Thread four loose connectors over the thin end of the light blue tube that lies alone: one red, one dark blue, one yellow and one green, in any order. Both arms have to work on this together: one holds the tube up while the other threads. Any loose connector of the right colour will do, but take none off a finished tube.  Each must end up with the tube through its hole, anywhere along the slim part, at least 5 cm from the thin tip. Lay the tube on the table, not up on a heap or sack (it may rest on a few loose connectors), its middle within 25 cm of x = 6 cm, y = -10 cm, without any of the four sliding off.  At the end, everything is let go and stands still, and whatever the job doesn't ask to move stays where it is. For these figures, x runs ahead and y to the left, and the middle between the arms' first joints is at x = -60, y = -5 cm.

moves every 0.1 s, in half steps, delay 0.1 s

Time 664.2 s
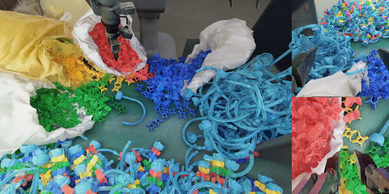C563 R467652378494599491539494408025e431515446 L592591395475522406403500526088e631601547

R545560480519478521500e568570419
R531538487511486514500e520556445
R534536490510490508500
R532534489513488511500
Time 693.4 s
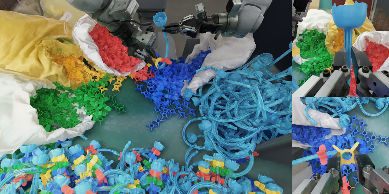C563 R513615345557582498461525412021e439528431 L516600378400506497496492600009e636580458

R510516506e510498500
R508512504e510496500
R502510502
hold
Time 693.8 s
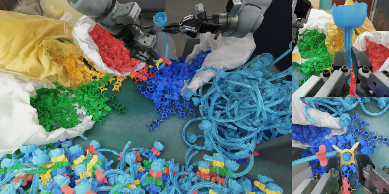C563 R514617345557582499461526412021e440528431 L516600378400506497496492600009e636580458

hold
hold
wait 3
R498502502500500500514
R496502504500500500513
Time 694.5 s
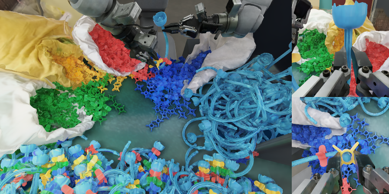C563 R515617345557582499462526411022e440528431 L516600378400506497496492600009e636580458

R473516515498500502511
R451528524
R439536533498498504500
R457552528498496506500
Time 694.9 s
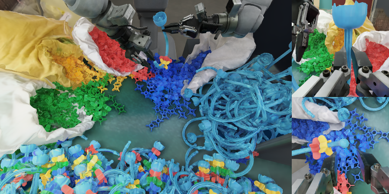C563 R509622348556583498462524411032e437527433 L516600378400506497496492600009e636580458

R475562521496494508500
R483572519496494510500
R489550515498496508500
R489550515498496508500
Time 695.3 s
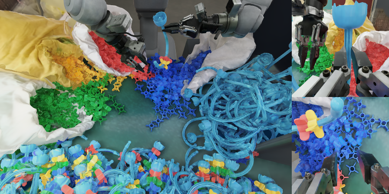C563 R503634352551586498464519409033e434527433 L516600378400506497496492600009e636580458

R488560511494494508500
R485578519496492510500
R491554516498494508500
R491550514498496508500
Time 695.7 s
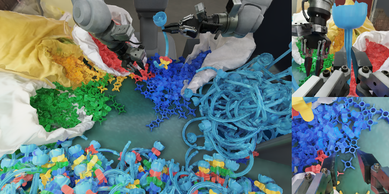C563 R500646354546589497466514407033e434530432 L516600378400506497496492600009e636580458

R489560513496494508500e487522489
R485578519496492510500e483530485
R497550516498496504500
R497546516498496506500
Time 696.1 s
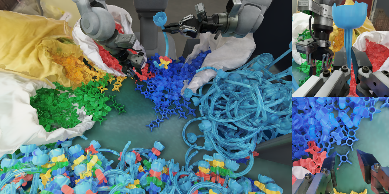C563 R498658356541591495469509405033e433533429 L516600378400506497496492600009e636580458

R491558512494494508500
R489570519496492510500e495530484
R491552518500494508500e487528487
R499538512500496504500
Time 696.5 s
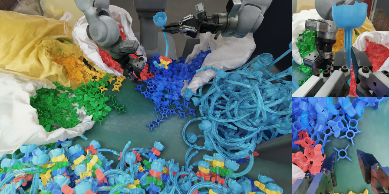C563 R495669358535594494473504404033e433537427 L516600378400506497496492600009e636580458

R498536506496496504500
R496536510
R497530512500498504500
R494526508498498504500
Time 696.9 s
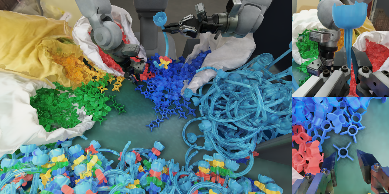C563 R495674359533594493474502403033e432540426 L516600378400506497496492600009e636580458

R496520506e484518495
R496518506500498502500e480520495
R500514504
R500514504500498502500
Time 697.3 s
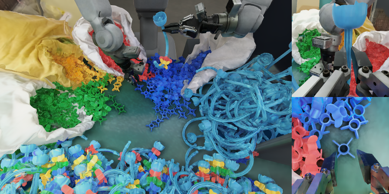C563 R493679360531595493476500403033e431542425 L516600378400506497496492600009e636580458

R498514502
R500510502
R500504500e488508501
Re488506501
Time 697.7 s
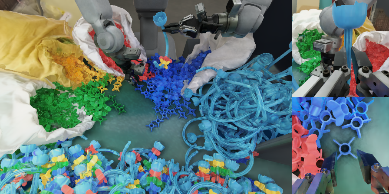C563 R493681360530595493477500403033e431544424 L516600378400506497496492600009e636580458

hold
hold
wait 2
R506510500
R512522499500498502500
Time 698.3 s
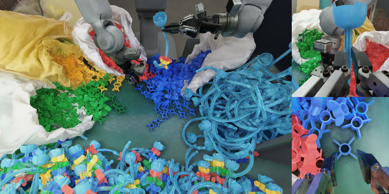C563 R493681360530595492476500403033e430545424 L516600378400506497496492600009e636580458

R514528501
R514528501
R508524500
R508520500
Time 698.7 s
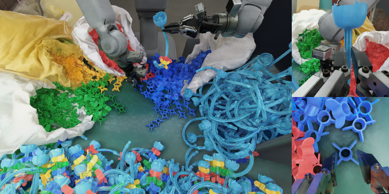C563 R495686360529595493477500403033e432548422 L516600378400506497496492600009e636580458

R506512500e492520494
R506508500e488516497
R504502500500500498467
R502500500500500500467
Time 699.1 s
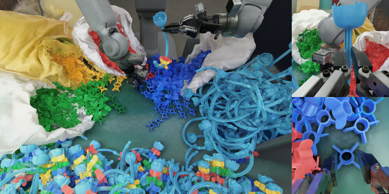C563 R496688360530595493477500403023e431551421 L516600378400506497496492600009e636580458

R502500500500500500476
R502500500500500500479
R502500500500500500479
R502500500500500500479
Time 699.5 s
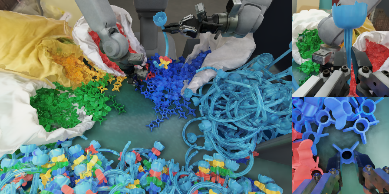C563 R496688360529595493477500403021e431549422 L516600378400506497496492600009e636580458

R502452500
R500404500502502498490
R501372486502504492490
R499370478503508488490
R497374478505512484490
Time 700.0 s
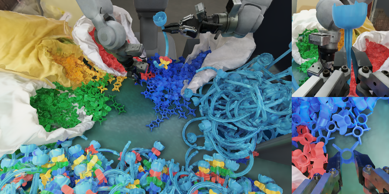C563 R497671360532594496475504403021e429542426 L516600378400506497496492600009e636580458

R497374474505512484490e490448535
R495374474507512484490e499450532
R491376470505512486490
R491378470505512484490
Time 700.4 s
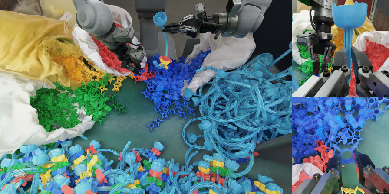C563 R497644357545590499468515406021e426532432 L516600378400506497496492600009e636580458

R493376474505512484490
R499376474505512484490e515464521
R505374472505512484490e527462519
R524398461504508492490
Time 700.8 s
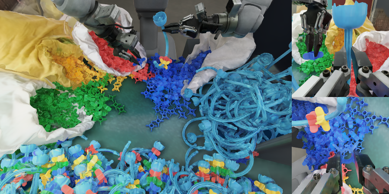C563 R499619353556583500463525410021e427528436 L516600378400506497496492600009e636580458

R552416452502506494490
R543456470
R515488487e522498495
Re508496500
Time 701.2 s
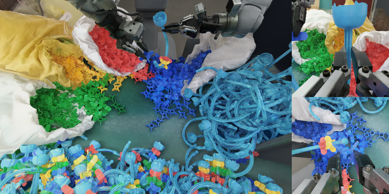C563 R506608347558581500462527411021e434526434 L516600378400506497496492600009e636580458

R496502500
hold
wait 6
R524502493498500500490
R541504486494502500490
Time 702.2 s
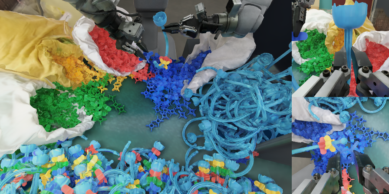C563 R506609346558582499461526411021e435526434 L516600378400506497496492600009e636580458

R540506490
R522514503
R510520504
R510524506e512500497
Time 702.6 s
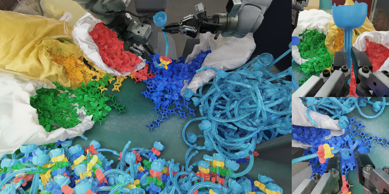C563 R511610345557582496461524411021e438526434 L516600378400506497496492600009e636580458

R510526506e514500495
R502522504
R504516502
R506516502
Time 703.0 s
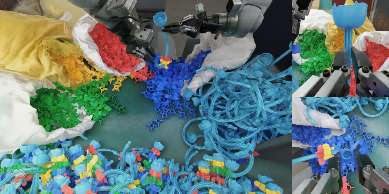C563 R512613345558582496461524411021e439526433 L516600378400506497496492600009e636580458

R506518504
R508518504
R508518504
R510518506
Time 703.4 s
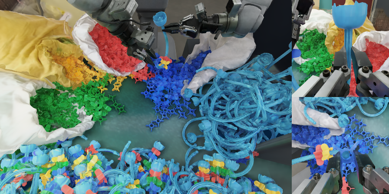C563 R513616345557582496461524411021e439526433 L516600378400506497496492600009e636580458

R508512504
R504506502
R504504502
R504502502
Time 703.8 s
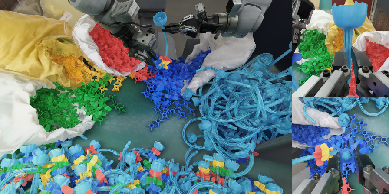C563 R514617346557582497461524411021e439527433 L516600378400506497496492600009e636580458

hold
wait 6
R498502500500500500514
R496502502500500500513
R470514509500500502511
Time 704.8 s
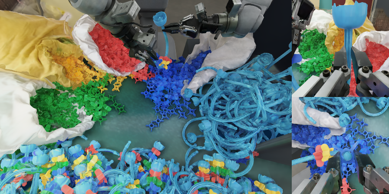C563 R514618346558582497461524411029e438527433 L516600378400506497496492600009e636580458

R445526517
R429532519500504504500
R454520512
R466528500498502506500
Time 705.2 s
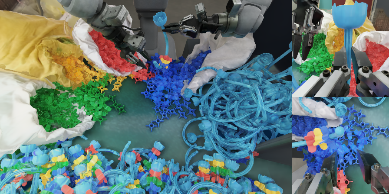C563 R504623349556583497460524412033e433526434 L516600378400506497496492600009e636580458

R461544488496504510500
R451560486499506512500
R466544494502504508500
R468544491500502508500
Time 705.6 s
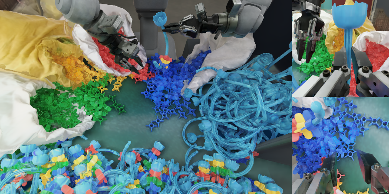C563 R498632347551586494456520412033e432528433 L516600378400506497496492600009e636580458

R459552484498504510500
R453564482499506512500
R467544489500504508500
R469542489500504508500
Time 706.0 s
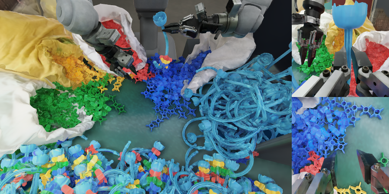C563 R490642344545589492453517413033e433531431 L516600378400506497496492600009e636580458

R463550484499504512500
R453564484499504514500
R470544491500502508500
R467542489500504508500
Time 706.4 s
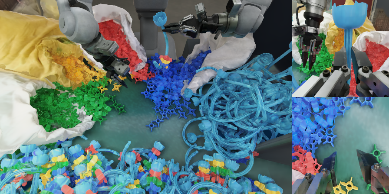C563 R484651342539591491450513414033e434534429 L516600378400506497496492600009e636580458

R461550484498504510500
R453564484499506512500
R468544491500504508500
R470542491500504508500
